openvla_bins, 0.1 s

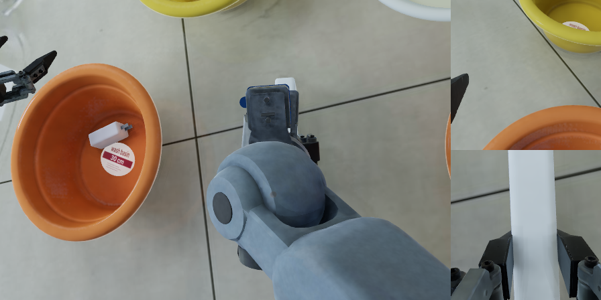R 92 -14 678, 19 -18 96, 98 -4 -20, 30. L -286 -155 668, 48 -67 56, 87 30 -39, 101. Camera 716, -37 -17 -92

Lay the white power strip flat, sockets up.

118 128 133 128 106 133 0 128 128 128 128 128 128 255
